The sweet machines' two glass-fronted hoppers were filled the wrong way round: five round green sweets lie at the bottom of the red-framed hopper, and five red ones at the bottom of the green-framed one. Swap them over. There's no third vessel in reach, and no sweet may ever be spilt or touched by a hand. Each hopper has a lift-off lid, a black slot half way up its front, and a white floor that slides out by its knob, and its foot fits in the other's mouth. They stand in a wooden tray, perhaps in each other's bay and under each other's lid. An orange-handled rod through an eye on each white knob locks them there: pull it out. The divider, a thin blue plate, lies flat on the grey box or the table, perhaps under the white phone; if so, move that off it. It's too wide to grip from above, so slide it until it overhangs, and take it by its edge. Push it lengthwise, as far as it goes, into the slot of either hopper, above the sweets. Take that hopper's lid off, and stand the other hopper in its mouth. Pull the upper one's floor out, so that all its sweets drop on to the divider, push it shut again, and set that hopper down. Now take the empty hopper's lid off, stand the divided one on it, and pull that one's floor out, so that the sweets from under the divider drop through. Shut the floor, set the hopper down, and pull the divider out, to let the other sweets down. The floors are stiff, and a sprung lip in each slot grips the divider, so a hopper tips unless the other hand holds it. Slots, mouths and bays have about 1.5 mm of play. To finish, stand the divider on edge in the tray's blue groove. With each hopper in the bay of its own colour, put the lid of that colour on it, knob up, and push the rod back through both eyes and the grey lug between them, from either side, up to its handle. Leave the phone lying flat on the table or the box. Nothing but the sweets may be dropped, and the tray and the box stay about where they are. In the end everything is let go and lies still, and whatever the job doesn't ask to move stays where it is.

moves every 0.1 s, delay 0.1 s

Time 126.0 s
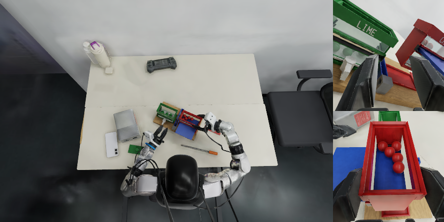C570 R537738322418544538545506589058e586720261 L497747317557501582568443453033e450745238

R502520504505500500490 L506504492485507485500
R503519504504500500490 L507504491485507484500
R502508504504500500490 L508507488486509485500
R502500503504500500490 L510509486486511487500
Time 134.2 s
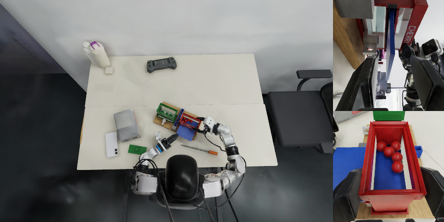C570 R539751323417540539543500590058e583728260 L516758309582499558498400502033e462751241

R500502499 L514502510
L510501505e512503505
L506501502e510503502
L502500501
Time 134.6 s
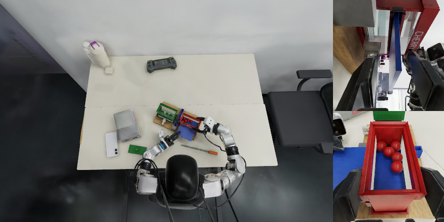C570 R539751323417540539543500590058e583728260 L520758312582501558499400503033e465752244

hold
L502499500501501501467
L502499500501500500467
L502499500501500500481
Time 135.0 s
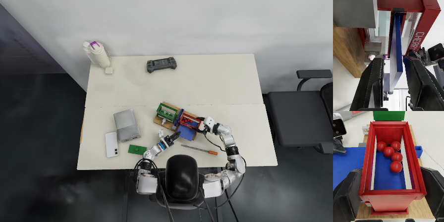C570 R539751323417540539543500590058e583728260 L519759312582501558499400503013e466753244

L502500500
L502500500
L503500500
L503500499
L502500499
L503500499
L503500499
L503500500
L503500499
L499500491
L496500483
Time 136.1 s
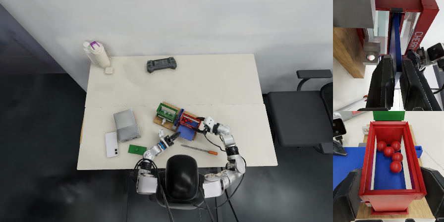C570 R539751323417540539543500590058e583728260 L519758312582501558499400502005e466753243

L493499478
L493499477
L493499476
L493499476e501497478
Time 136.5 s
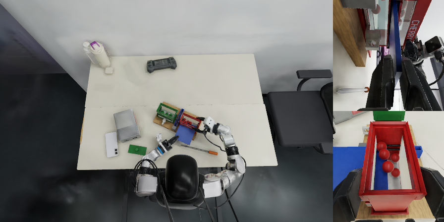C570 R539751323417540539543500590058e583728260 L516758305581500559499400502005e465752237

L496499484e503498486
L499500492
L501500497
L502500498
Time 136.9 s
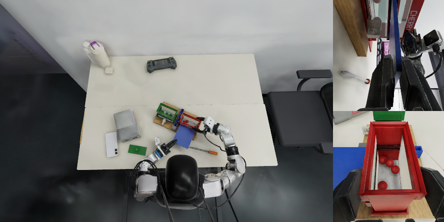C570 R539751323417540539543500590058e583728260 L514758301581501558499400503005e464751231

R500501500500500501519 L497497491503502504496
R500502500500500501519 L492495484505503507496
R501501500500500501515 L490488487510504511496
R503496503 L491482495513504514496
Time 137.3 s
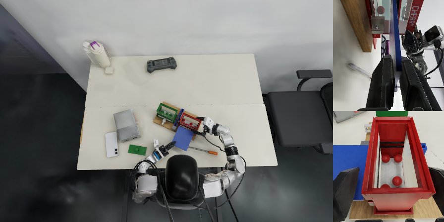C570 R538753322417541537542502591074e583728259 L512759298582505557505400500005e462750230

R513490498 L491480500514504516496
R524486494 L490481500514504517496
R531482492502503500500 L489480501514505517496
R530479493503504501500 L489479502514505518496e487495510
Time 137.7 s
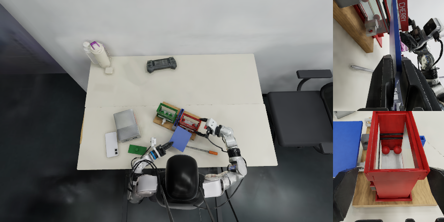C570 R543753319418543538543503590075e585727256 L508753297584512553524404484005e456747230

R527487498502510500488 L488476503513505517496e485494513
R524494503501516499488 L487474503513505517496
R523501506500520498484 L486472504512504518496
R523504506500521497490 L486469505512504518496
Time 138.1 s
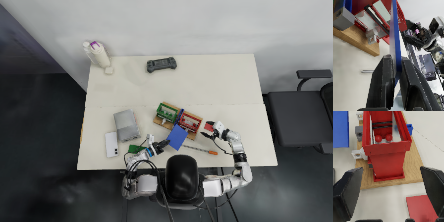C570 R553753316424546547555505584062e588724250 L503746298583523551543416468005e450744235

R524507506500521497486 L488470506512504517496
R524508506500520496490 L489472507513504516496
R525510507500521496486 L491474508514503515496
R525511506500521496490 L492475509515502515496
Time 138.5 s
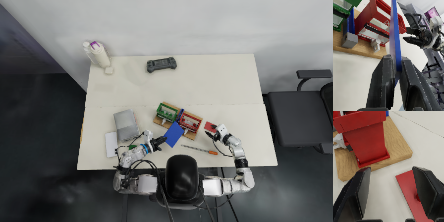C570 R561759316440552562574505567044e589724243 L499737300580533550557433453005e441737243

R525512505500521497493 L494474512516502514496e486477516
R524513504500521497500 L496473513517502513496e491481518
R525512504499521496500 L497474515517501514496
R525512504499521496500 L498477516516500515496
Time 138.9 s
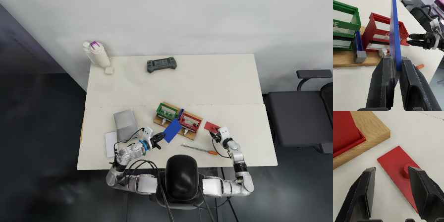C570 R569766316460557572588503547036e589726239 L498729304576537553565454439005e436728249

R517505504500514497500 L502477520517499515496
R510499503501507499500 L504479523516497515496
R505495503 L511484527515493515496
R504495503 L516490530513489514496
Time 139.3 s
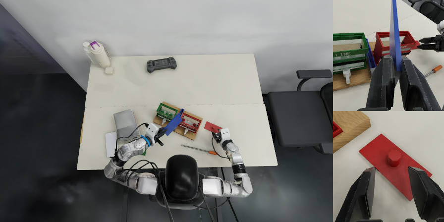C570 R573769316472559576594501534035e588728238 L500722309570539560570480431005e436722258

R504495503 L519504526509483510496
R504494503 L518516522505479507496
R503494503 L513524517501477505496e527518528
R503495503 L507524515500477504496
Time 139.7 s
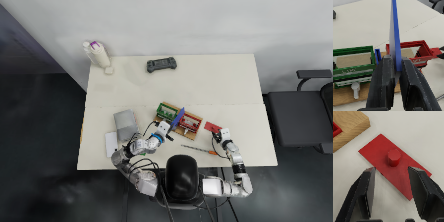C570 R573769316472559576594501533035e588728238 L509724316555540573581495442005e443722271

R503495503 L504525520494484506496
R504495503 L504519526491491507496
R504494503 L501512524492495506496
R504495503 L501511519492497504496
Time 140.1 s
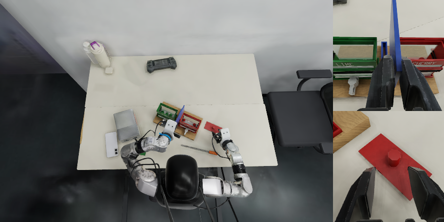C570 R573769316472559576594501533035e588728238 L513733321540550577589497455005e452725278

R504495503 L501508517494498503496
R504495503 L502506517495498503496
R504495503 L501503515497498502496
R504495503 L500499512e509503505
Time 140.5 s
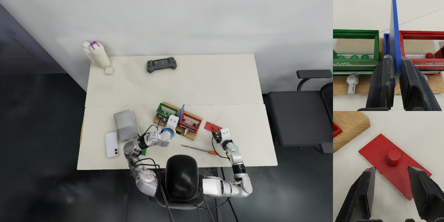C570 R573769316472559576594501533035e588728238 L514739325536560572590498457005e455724281

R504495503 L499497510501498500496e508506502
R503495503 L498496509502498500496
R502497502 L496497511503497500496
R501498501 L497499510503497500496
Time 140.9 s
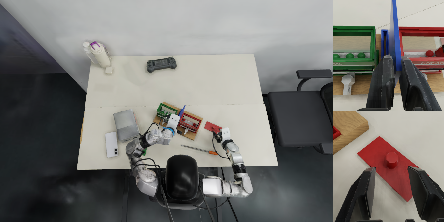C570 R573768316473558576594501533035e588727238 L515741326536563569590498456005e458726282

L498500510502497500496
L498497509502498500496
L498496507e504504500
L498496506e504504500
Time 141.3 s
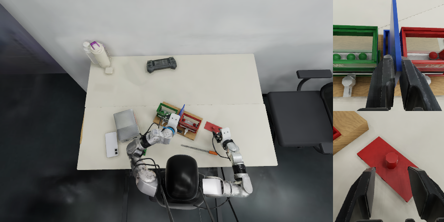C570 R574768316473558577594501533035e588727238 L515743327535563570590498457005e458727281

L496496506
L496496505
L496496505
L497496505
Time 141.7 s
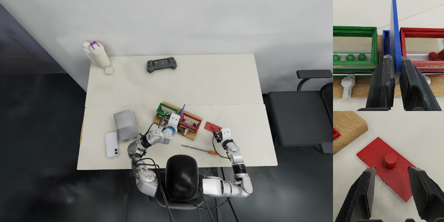C570 R574768317473558577595501533035e588727238 L515743327535563569590498456005e459728281

L497496505
L497496505
L497496505
L497496505
L497496505
L497496504
L497496504
L498496504
L498496504
L498496504
L498496504
L498496504
L498496504
L498496504
L498496504
